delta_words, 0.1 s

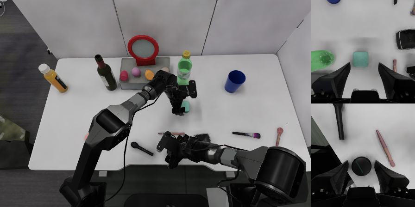R 34 835 172, -28 95 16, 51 0 86, 72. L 78 797 370, 31 95 -2, -1 -2 -100, 78. Camera 854, -4 90 43, 100 5 0

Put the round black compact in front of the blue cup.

R right 3 down 3 near 2 tipaway 0 close 8 L left 74 up 2 near 20 tipnear 4 ccw 8 tipleft 5 open 1
